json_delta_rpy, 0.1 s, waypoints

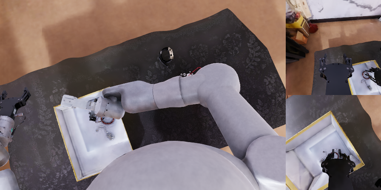R 336 147 108, 22 35 -91, 86 -52 0, 19. L 456 365 265, 78 -15 -60, -17 -99 2, 69. Camera 142 -6 1194, 17 -6 -98, -32 -95 0

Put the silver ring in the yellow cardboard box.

{"right": {"position": {"x": -2.7, "y": 6.5, "z": -25.3}, "rotation": {"roll": -1.2, "pitch": 1.1, "yaw": -1.1}, "grip": 0.25}, "left": {"position": {"x": -0.2, "y": 0.2, "z": 0.4}}}
